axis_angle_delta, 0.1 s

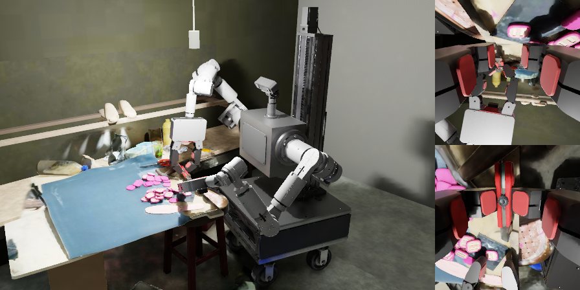R 460 -209 41, 12 -1 -99, -99 -3 -12, 3. L 486 -35 46, 1 -89 -45, 100 1 1, 59. Base. Camera 1001 1546 855, -36 -87 -34, -92 38 0

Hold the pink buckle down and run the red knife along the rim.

right position: -0.3 -0.5 0.0; rotation: 0.99 -0.07 0.11 0.6; gripper: 0.0
left position: -0.2 0.0 0.0; rotation: -0.97 -0.07 0.24 0.6; gripper: 7.0
base: 0.0 0.0 0.0
